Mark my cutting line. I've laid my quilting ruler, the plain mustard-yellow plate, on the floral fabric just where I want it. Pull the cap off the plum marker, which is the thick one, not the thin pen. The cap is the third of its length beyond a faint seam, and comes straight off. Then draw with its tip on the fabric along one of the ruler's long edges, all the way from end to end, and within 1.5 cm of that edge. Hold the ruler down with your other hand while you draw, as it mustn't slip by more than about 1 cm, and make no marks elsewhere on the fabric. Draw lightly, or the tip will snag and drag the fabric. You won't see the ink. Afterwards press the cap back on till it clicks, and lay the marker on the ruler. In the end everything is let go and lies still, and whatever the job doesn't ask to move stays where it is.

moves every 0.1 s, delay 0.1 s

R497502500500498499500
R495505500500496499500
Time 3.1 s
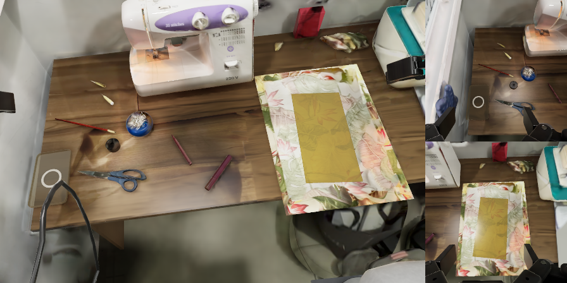C562 R585622343496588548599499510088e583576192 L404619329494586550599500510088e436576179

R488511501499491498493
R481516501499486496493
R473523502499480495491
R468527503499476494500
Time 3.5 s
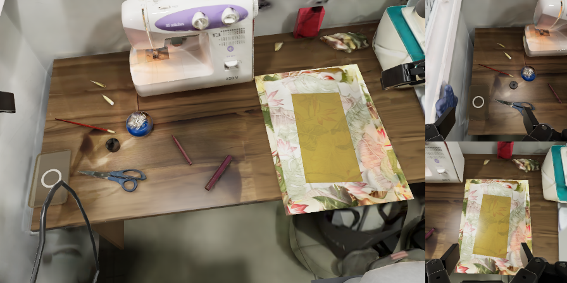C562 R582625342494589546598497518081e585576192 L404619329494586550599500510088e436576179

R466531504499473494493
R466532505499472493500
R467532505499472493492
R468532505499472493500
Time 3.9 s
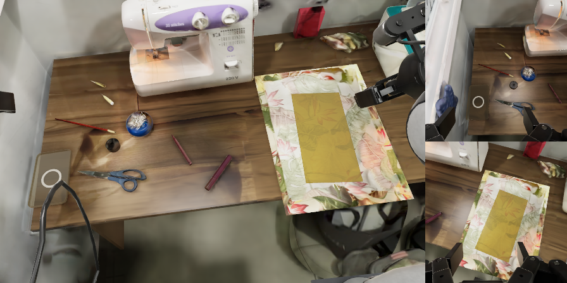C562 R572634342488590542591492542073e592575195 L404619329494586550599500510088e436576179

R468532505499472493493
R468532505499472493500
R468532505499472492493
R468532505498472492500
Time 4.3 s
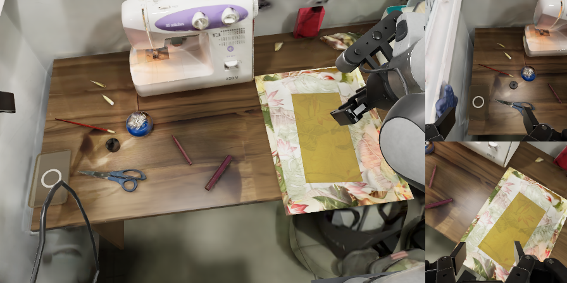C562 R562643342483591537576487564066e599570201 L404619329494586550599500510088e436576179

R468532506498472492494
R468532506498472493500
R468533507498472493493
R468533507498472492500
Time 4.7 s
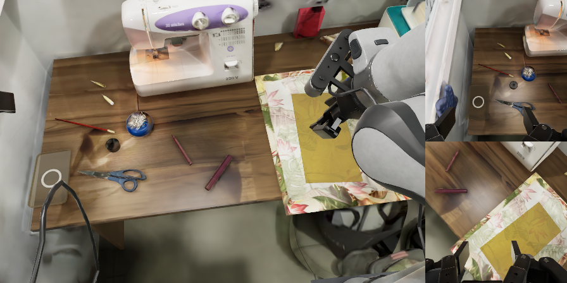C562 R552652342481593531555484582059e603564212 L404619329494586550599500510088e436576179

R468532507499472492493
R468532508499473492500
R468530510499473492492
R468530511498473492500
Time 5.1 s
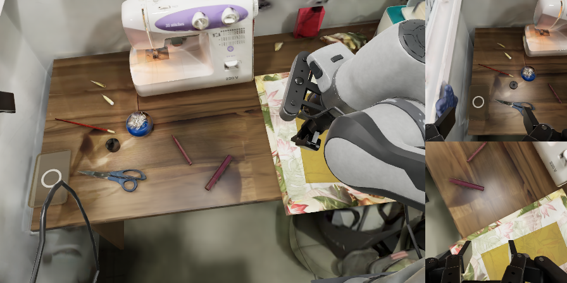C562 R542663340480595524530483594052e603557226 L404619329494586550599500510088e436576179

R468530512498472492493
R468531513498472492500
R468532513499472492494
R467532513499473492500
